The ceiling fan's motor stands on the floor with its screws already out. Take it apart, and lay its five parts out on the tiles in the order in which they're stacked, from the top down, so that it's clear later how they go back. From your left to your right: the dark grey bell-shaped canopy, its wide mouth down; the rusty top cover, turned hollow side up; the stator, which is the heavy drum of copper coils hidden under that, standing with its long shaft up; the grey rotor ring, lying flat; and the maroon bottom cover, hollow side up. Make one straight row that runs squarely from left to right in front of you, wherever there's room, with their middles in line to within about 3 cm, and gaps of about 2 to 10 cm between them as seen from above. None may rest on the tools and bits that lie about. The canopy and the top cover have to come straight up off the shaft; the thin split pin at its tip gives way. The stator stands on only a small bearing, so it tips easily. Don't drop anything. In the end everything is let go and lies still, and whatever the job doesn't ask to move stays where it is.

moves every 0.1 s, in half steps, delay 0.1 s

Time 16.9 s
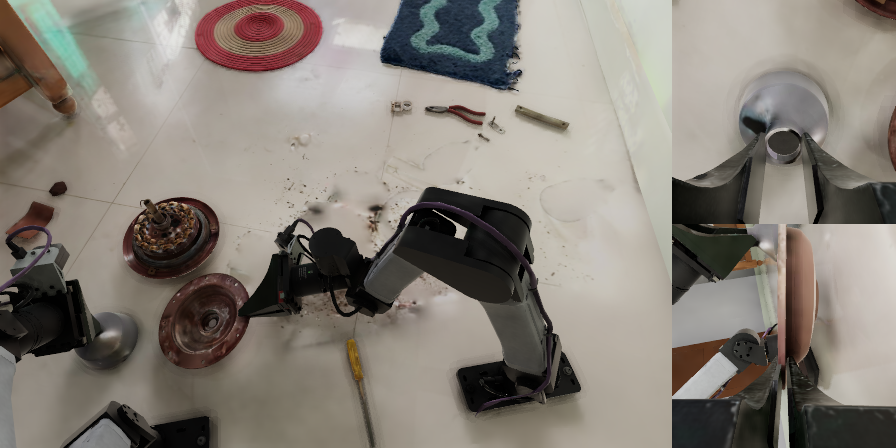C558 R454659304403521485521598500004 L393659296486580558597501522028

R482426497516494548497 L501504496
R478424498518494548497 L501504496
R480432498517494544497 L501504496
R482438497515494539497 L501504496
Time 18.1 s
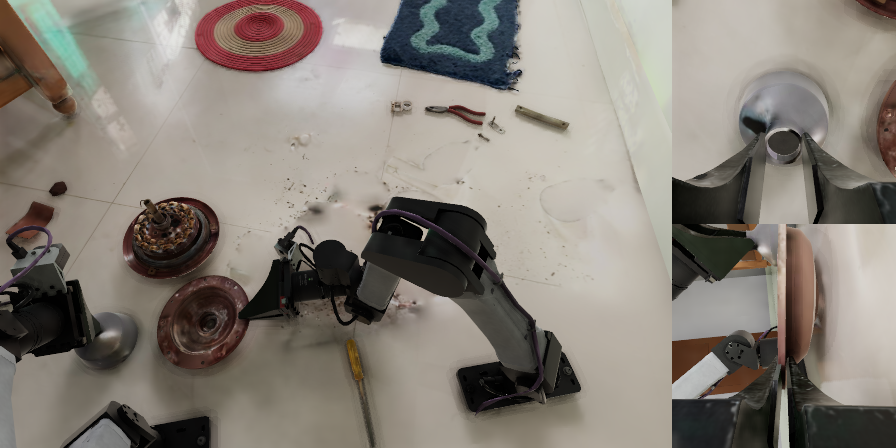C558 R453663304402513485513599503004 L393659296486580558598501522028

R503504492 L502504498
R503504492 L503504496
R503504494 L501502496
R503504492 L503504496
R503504492 L503502496
R503504492 L503502496
R503504492 L503504496
R503504492 L503504496
R503504494 L503504496
R503504494 L503502496
R503504494 L503504496
R503504492 L503502496
R503504494 L503502496
R503504494502496500521 L503502496500500498523
R503504494500496500521 L503502496500500498523
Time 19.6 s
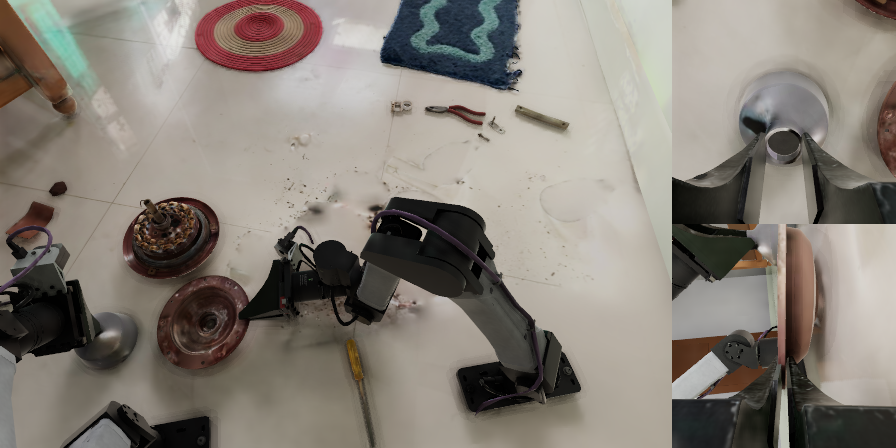C558 R453663304402513485513599503007 L393659296486580558598502522029

R503502494500496500517 L503502496498500498521
R500490498 L499492504
R498484500 L497488508
R498484500503500505500 L497486506
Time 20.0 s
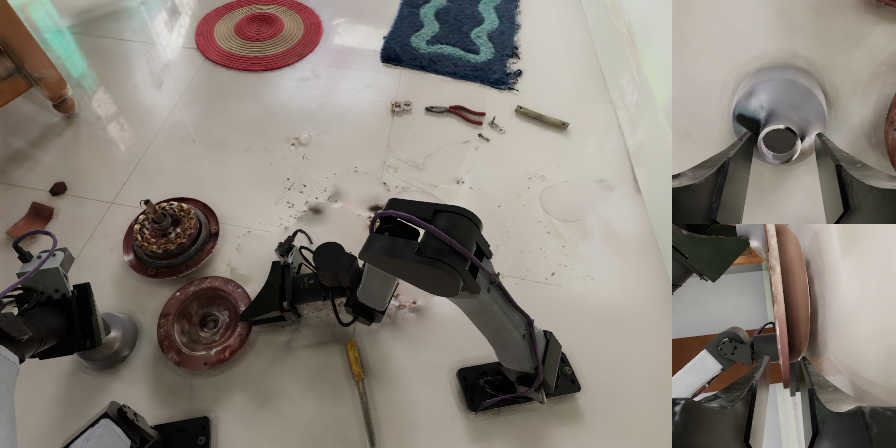C558 R453665303403515483515599502023 L394661295487582556598501521050

R498484502503500505500 L497486506
R513474498505500507500 L497486506
R527464495506500509500 L497486508
R550462495506500503500 L497486508
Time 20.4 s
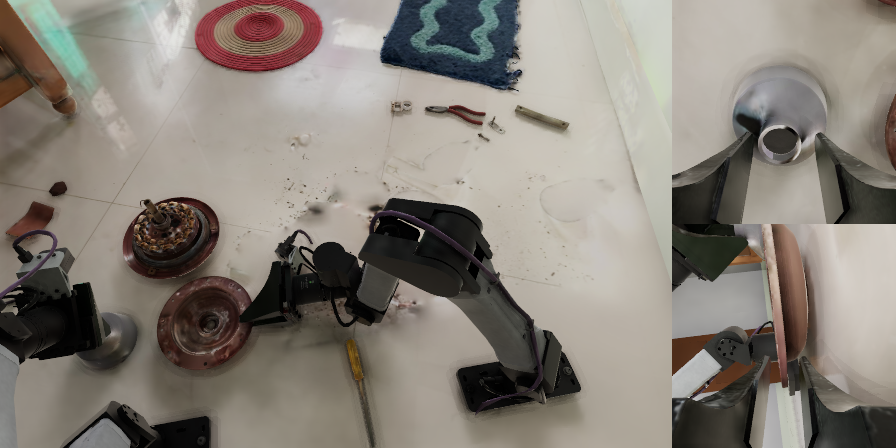C558 R454666302403516483516599502023 L394661295487582556598501521050

R565460498504498499500 L497486508
R569446514511502494500 L492460509506500503500
R563432523518508493500 L490436512509500506500
R557418531524514490500 L493404515511502506500
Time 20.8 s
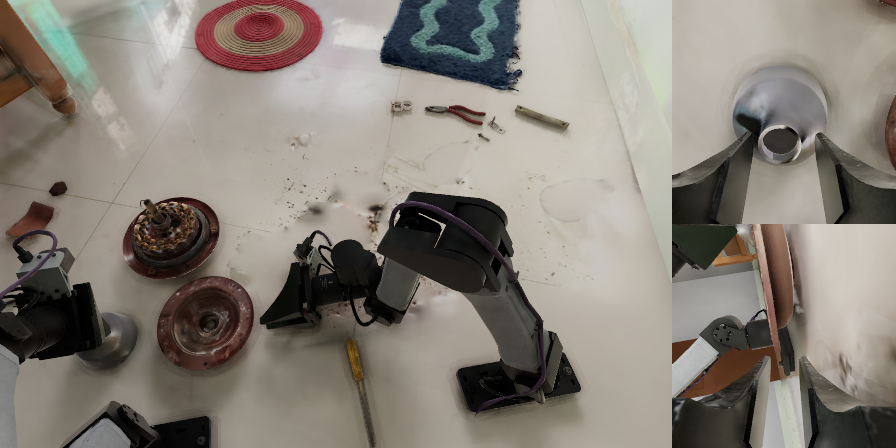C558 R465664304404523485523597502023 L393660295487582556598501521050

R555420532529518485500 L499378518515504507500
R558434537528522479500 L510380532520514502500
R564450540527524472500 L525398543525524494500
R565454548526524470500 L545426577543546487507
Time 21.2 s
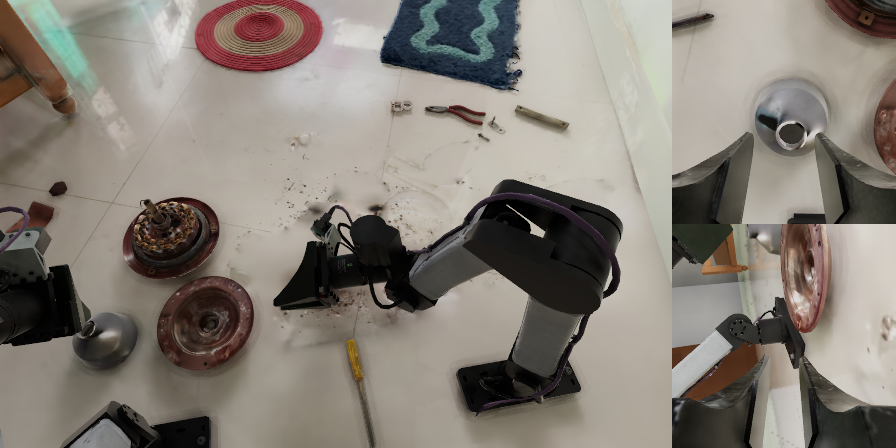C558 R472649307405529494528595514023 L391645299485577562598504519050

R563450554528524470500 L559444610562562483507
R570454553526522468500 L561440633576572483508
R574452554526520468500 L557428646586574487500
R584450554526518468505 L553424637583566491505
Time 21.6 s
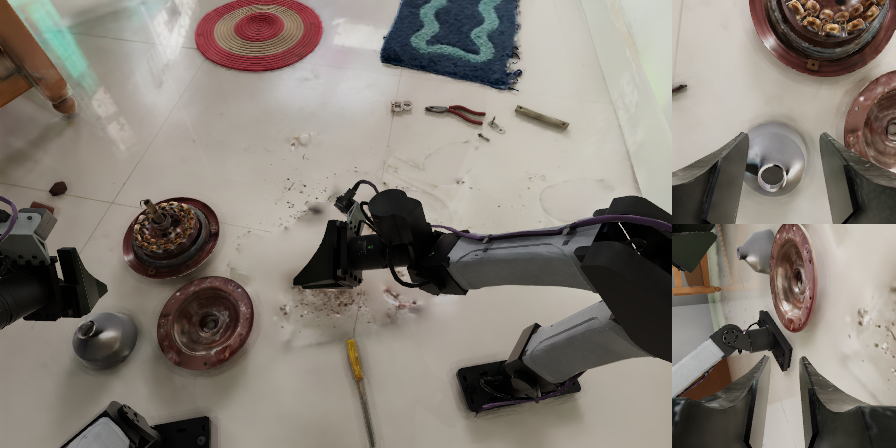C558 R482642314410542507543588521023 L398644313511560579599492492060

R592452551527518464505 L551422625579560492500
R601450551527518462505 L548432608568550492500
R607446550530516459500 L542442597558542492500
R622440556532518455500 L535450575546532494500
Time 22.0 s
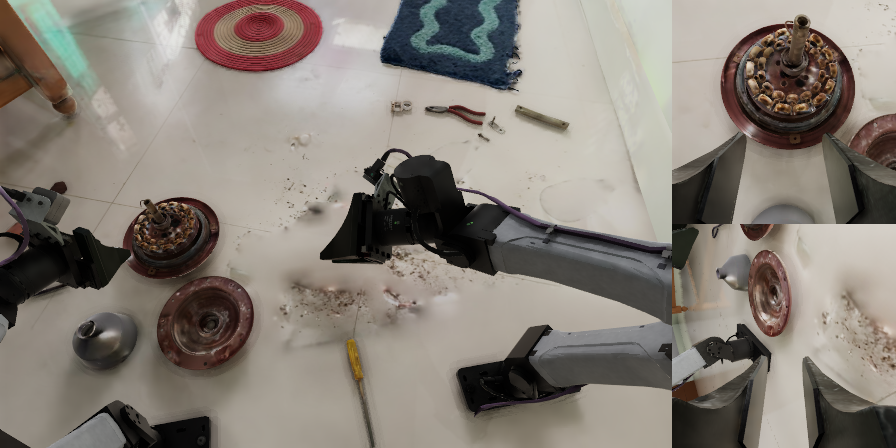C558 R495635323419555519558577526029 L404642329533536587594492468062

R634434559535520449500 L528452560537524497500
R652428560537522444506 L517452540529518497500
R664424560537522440506 L514454525523514498500
R673428555534524437507 L512460514517510497500
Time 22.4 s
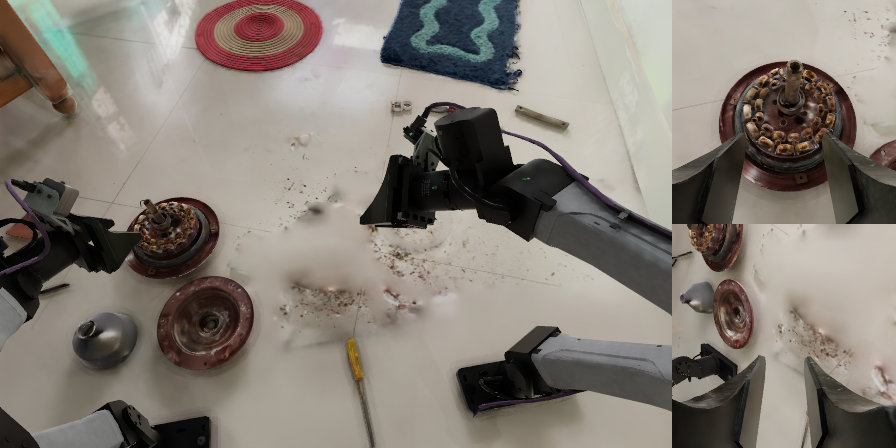C558 R514625335436567538577557529035 L406640336539526588592496461062

R678434548527526438500 L512466510513510498500
R682446537517528440500 L513470506511510498500
R683454533508532445500 L513470506509510497500
R685456523499536449500 L513470506509510497500
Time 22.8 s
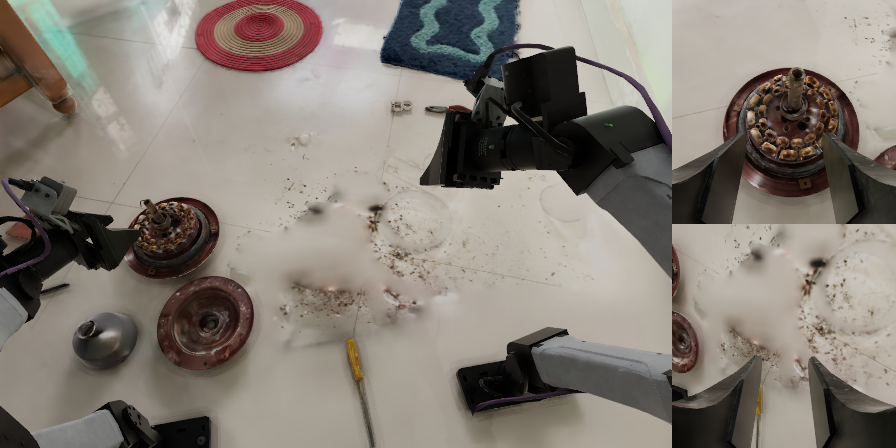C558 R540616346462576554593532520038 L405640336539525589592497461062

R685454513494540454500 L513470506509510497500
R687448501493544462500 L513470506509510497500
R687446491490546466500 L513470506509510497500
R683448486487546469500 L511472508509508497500
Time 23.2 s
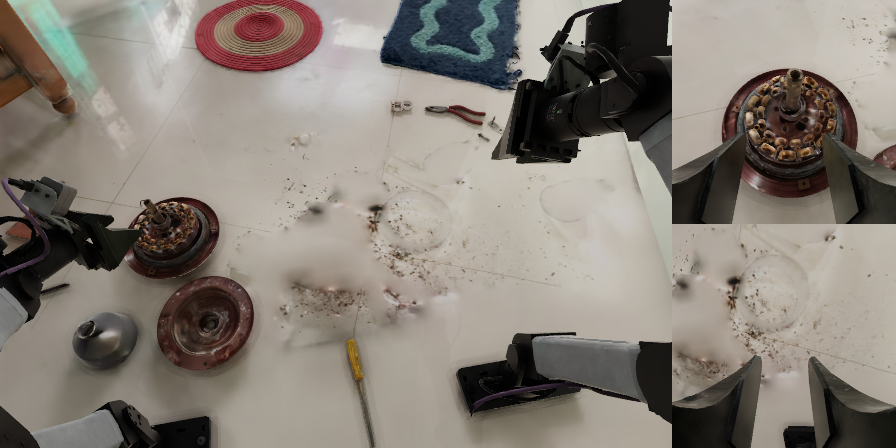C558 R570609353490582556599515495038 L406639336541524588591496459062

R678450483485546471500 L507474507506506499500
R653456483486540475500 L501478508506502501500
R631458481488534477500 L497480508
R591466480491524482500 L497482508
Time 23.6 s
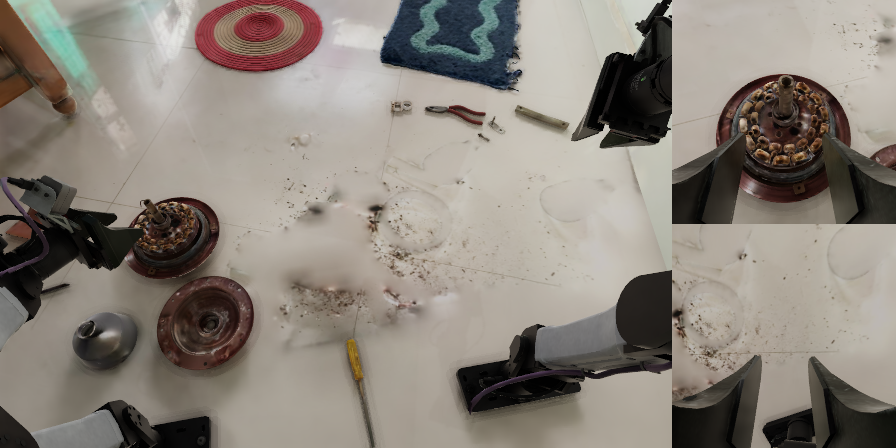C558 R597604355511586550595505471038 L408638336543522588590495457062

R564472481495518485500 L497482508
R534480480498512487500 L497482508
R520482481500508490500 L497482508
R513482484502506490500 L497482508
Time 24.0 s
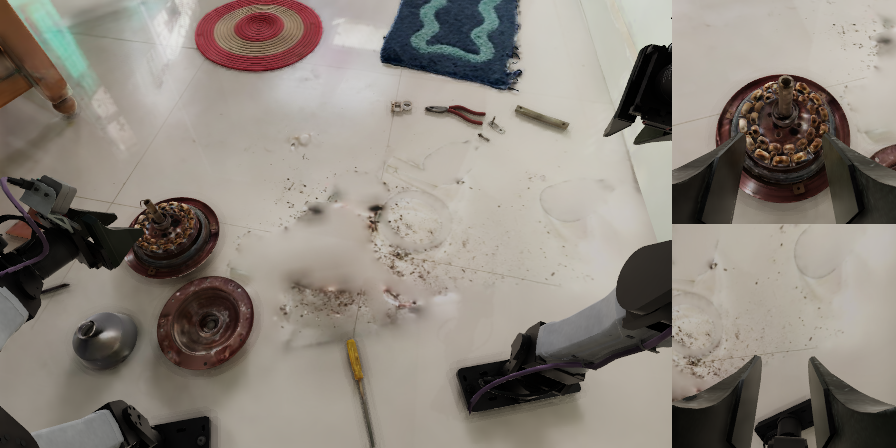C558 R603603354516587547594501466038 L408638336543522588590495457062

R512480488501506492500 L497484506
R512480488503506492500 L497490504
R512480488504506491500 L498494500
R512482488503506492500 L500496500
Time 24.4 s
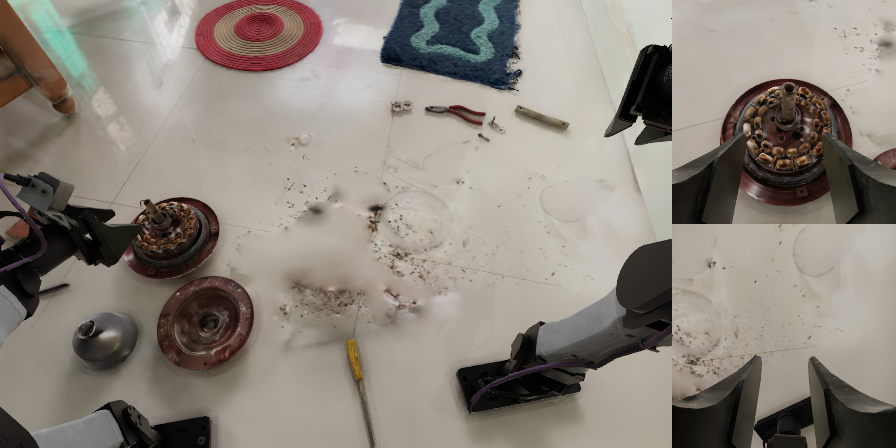C558 R603602354516587546594501465038 L407637337543521588590496457062

R510482488503506492500 L500496500
R510482488503506492500
R510482490504506491500 L500496500
R510482490504506491500
R510482490503506492500
R512482488503506492500 L498496500
R510482490503506492500
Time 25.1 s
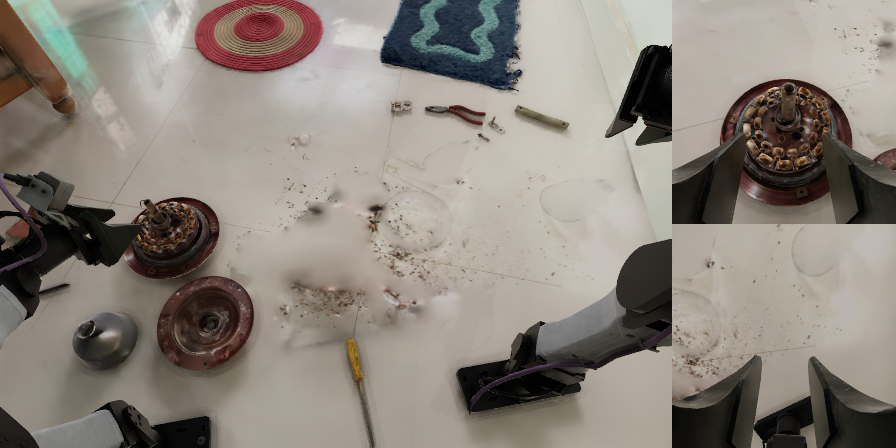C558 R604603354517587546594500465038 L407636337543521588590496457062

R510482490503504492500
R510482490503504492500
R510482490503504492500 L503506509
R510482490503506492500 L505514517500496502500
R510482490503506492500 L518528536500496502493
R510482492503504492500 L524544547498494500493
R508484491503504492500 L521550553496492499489
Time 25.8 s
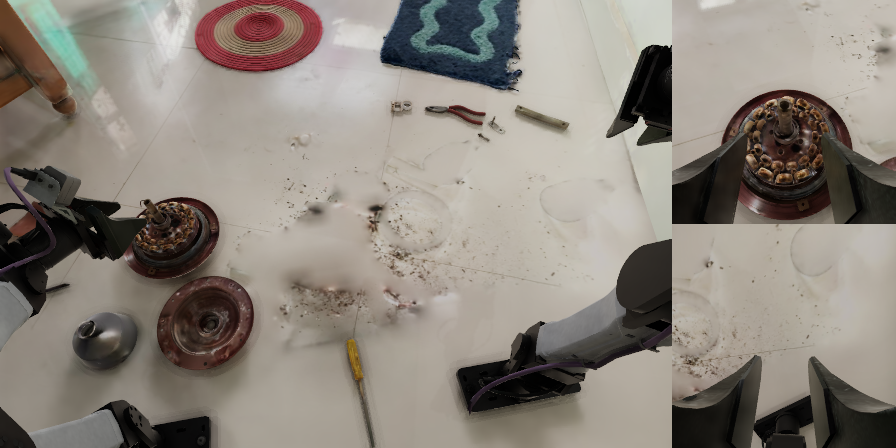C558 R604602354517587546594500465038 L412635342546519587589500453056

R508484491503504492500 L514546549494490499493
R508486491503504494500 L507538540494490499492
R507486493505504495500 L504536533494490499500
R508486491503504494500 L496530522496490499500
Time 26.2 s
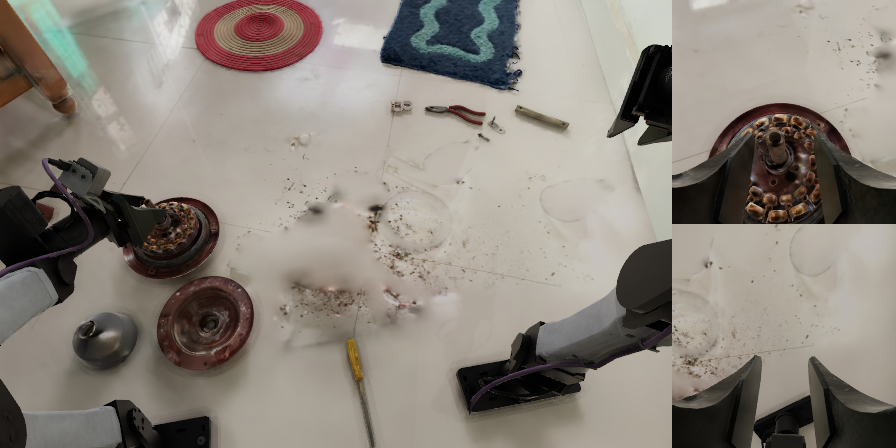C558 R604602354518587546594500465038 L417640347547519586588497452046

R507486493503504494500 L489522514496488499500
R505486493503504494500 L484518509496488501500
R505486493505504495500 L487520506496490501500
R505486493505504495500 L489522504496492501500
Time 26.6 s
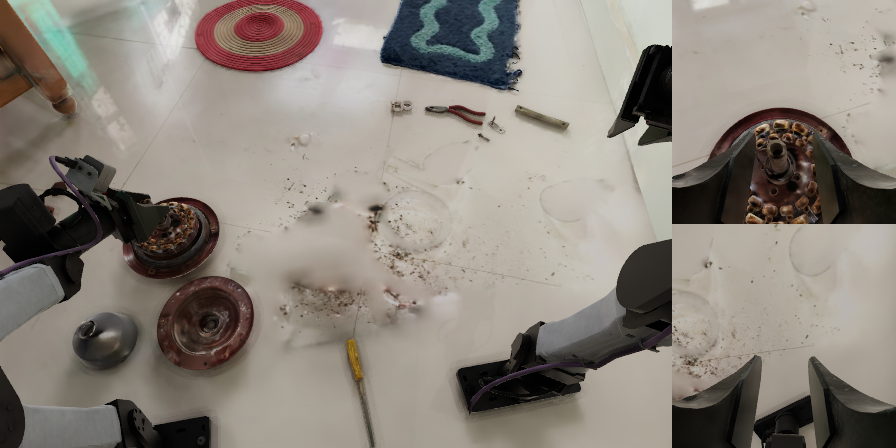C558 R604602354518587546594500465038 L417640349546519587588498453046

R505486493503504494500 L489522504496492501500
R505486493503504494500 L489522504494492501500
R505486493505504495500 L489524502494492499500
R505486493505504495500 L489524502494492499500
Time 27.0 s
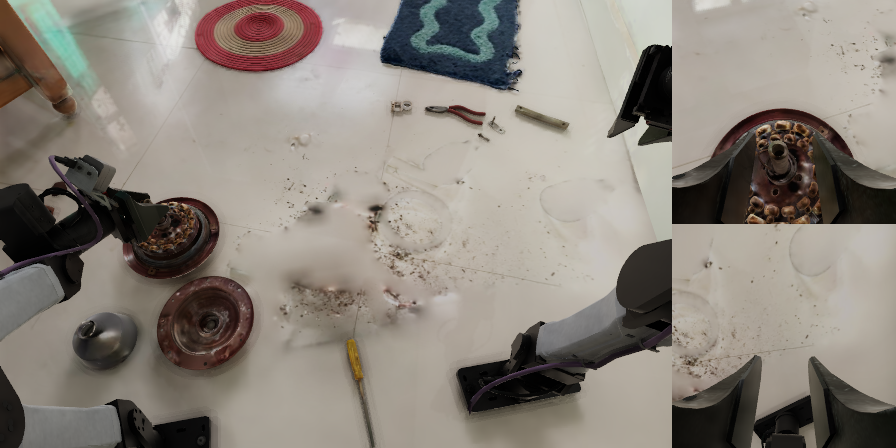C558 R604602354518587546594500465038 L416640349546518587588498453046

R505486493503504494500 L489524502494492501500
R505486493503504494500 L489526502494492501500
R505486493505504495500 L489526502492492501500
R505486493505504495500 L489526502492492501500
R505486493503504494500 L489526502494492501500
R505486493503504494500 L489526502494492501500
R505486493505504495500 L489526502494492501500
R505484493505504495500 L489526502494492501500
R505486493505504495500 L489526502492492501500
